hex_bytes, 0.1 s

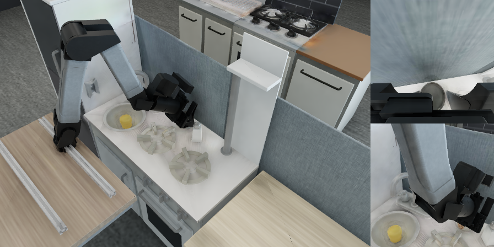R -1 772 810, 67 58 46, 57 0 -82, 74. Camera 796, 0 70 71, 100 0 0

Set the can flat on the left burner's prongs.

800800800800800800647
